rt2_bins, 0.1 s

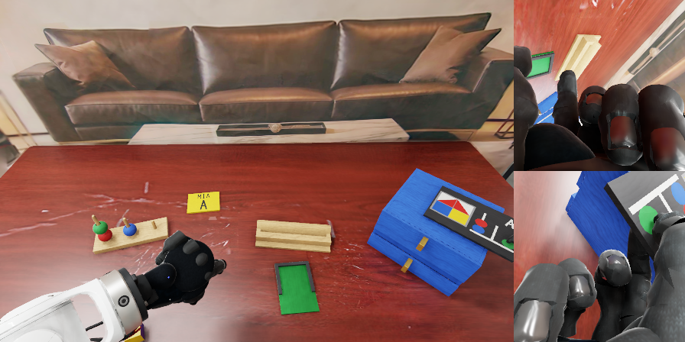R 485 -493 141, 47 88 0, 1 -1 100, 3, tips -42 -149 165, -19 -155 152, -30 -151 102, -14 -149 95, -3 -130 70. L 408 86 127, 22 -25 -94, 77 -55 33, 33, tips -29 134 202, -12 167 191, -1 133 118, 2 131 100, 14 126 83. Camera 165 -9 616, 73 1 -68, 1 -100 0

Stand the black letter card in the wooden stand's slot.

0 128 130 139 125 125 131 255 128 128 128 128 128 128 128 128 128 128 128 128 128 128 128 128 128 128 128 128 128 184 128 128 128 128 128 128 128 128 128 128 128 128 128 128 128
